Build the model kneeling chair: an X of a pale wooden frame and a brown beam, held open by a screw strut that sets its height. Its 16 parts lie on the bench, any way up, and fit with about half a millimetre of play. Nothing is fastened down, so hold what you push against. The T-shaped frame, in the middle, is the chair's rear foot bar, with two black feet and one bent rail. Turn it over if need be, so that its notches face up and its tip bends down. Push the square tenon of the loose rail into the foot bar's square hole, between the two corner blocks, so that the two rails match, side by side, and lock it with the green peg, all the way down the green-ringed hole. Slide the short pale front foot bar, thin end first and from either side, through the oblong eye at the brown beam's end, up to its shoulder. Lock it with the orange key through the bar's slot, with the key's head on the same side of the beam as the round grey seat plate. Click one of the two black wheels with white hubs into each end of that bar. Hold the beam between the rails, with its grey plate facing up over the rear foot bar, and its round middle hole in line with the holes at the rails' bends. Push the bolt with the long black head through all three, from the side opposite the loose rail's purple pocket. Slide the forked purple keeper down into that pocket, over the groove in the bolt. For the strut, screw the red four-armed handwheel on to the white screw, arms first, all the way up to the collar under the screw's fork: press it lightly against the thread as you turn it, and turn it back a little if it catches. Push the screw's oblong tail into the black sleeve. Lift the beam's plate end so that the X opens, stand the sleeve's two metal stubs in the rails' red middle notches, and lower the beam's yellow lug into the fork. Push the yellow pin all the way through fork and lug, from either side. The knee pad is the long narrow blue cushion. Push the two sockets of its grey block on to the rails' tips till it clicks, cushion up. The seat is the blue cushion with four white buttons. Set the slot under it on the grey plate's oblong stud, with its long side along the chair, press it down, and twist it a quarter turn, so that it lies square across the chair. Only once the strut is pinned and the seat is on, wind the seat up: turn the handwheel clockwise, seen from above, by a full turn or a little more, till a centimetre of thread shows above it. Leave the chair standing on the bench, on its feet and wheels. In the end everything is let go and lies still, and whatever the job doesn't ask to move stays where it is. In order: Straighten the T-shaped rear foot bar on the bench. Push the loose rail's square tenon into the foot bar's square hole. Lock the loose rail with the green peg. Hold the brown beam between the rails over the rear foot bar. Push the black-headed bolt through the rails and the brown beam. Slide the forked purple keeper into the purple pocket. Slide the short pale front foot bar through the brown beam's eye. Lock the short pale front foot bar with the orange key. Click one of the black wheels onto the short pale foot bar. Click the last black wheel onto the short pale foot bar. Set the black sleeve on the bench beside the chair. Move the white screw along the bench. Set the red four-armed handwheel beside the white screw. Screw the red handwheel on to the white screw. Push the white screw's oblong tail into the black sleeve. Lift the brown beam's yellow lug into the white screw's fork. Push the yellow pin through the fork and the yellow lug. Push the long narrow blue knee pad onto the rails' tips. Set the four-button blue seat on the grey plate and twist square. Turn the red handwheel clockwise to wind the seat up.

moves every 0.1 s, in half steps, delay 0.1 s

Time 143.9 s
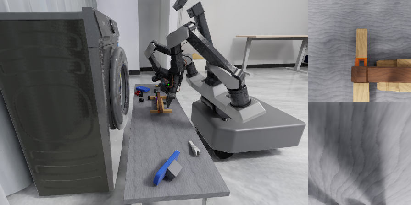C523 R527614591525572435593501538027 L517600487474596505495493600037

hold
hold
R503500499500500500474
R503500499500500500474
R503500499500500500488
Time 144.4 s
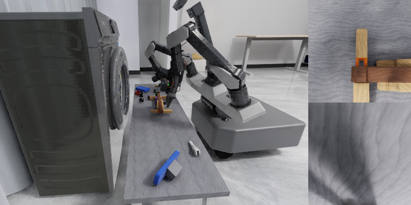C523 R527614591525572435593502538008 L517600487474596505495493600037

R500500500500500500493
R500500500500500500493
R500500500500500500493
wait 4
R498472499499498502493 L538504501501498531494
R498442496499496502493 L575508501499496564494
R486434472501474510493 L584516497495504536500
